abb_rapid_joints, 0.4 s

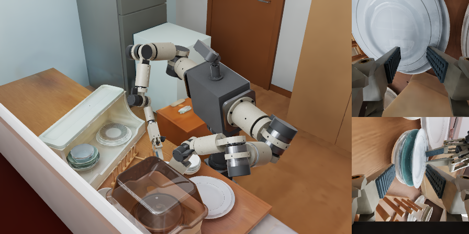R joints 27 102 112 78 -96 -27 -53, 409 20 91, 14 76 -63, 11 62 78, 49. L joints -44 73 42 -105 66 -29 -95, 429 146 67, 19 -39 -90, -38 82 -44, 40. Base. Head -8 56. Camera 998 1241 1271, -40 -72 -56, -87 49 0
T_ROB_R: MoveAbsJ [26.5,102.2,111.8,78.2,-96.1,-27.3,-53.3], vmax, fine, tool0;
T_ROB_R: g_MoveTo 48.8;
T_ROB_L: MoveAbsJ [-43.8,72.8,42.4,-105.2,65.5,-29.4,-94.6], vmax, fine, tool0;
T_ROB_L: g_MoveTo 39.8;
Set_base [0.0,0.0,0.0];
Set_head [-7.9,55.9];

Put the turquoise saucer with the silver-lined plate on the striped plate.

T_ROB_R: MoveAbsJ [24.3,102.8,113.6,76.0,-96.6,-25.5,-53.4], vmax, fine, tool0;
T_ROB_R: g_MoveTo 41.6;
T_ROB_L: MoveAbsJ [-43.0,75.4,42.7,-103.8,65.7,-28.3,-95.9], vmax, fine, tool0;
T_ROB_L: g_MoveTo 39.3;
Set_head [-7.8,55.9];
